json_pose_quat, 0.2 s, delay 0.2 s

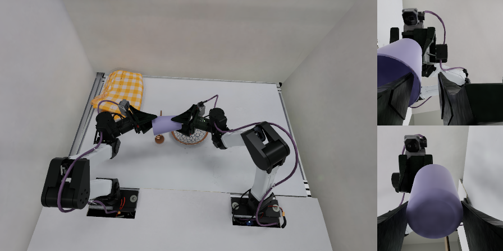R 299 62 177, 28 96 -4, -3 -3 -100, 69. L 283 148 224, 60 -80 -1, 1 0 100, 37. Camera -174 -11 914, 53 1 -85, 6 -100 2
{"right": {"position": [0.299, 0.062, 0.177], "rotation": [0.689, -0.711, 0.107, -0.092], "gripper": 0.069}, "left": {"position": [0.283, 0.148, 0.224], "rotation": [0.669, 0.672, 0.228, 0.221], "gripper": 0.037}}

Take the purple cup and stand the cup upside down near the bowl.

{"right": {"position": [0.300, 0.049, 0.182], "rotation": [0.687, -0.713, 0.100, -0.099], "gripper": 0.048}, "left": {"position": [0.272, 0.200, 0.223], "gripper": 0.038}}
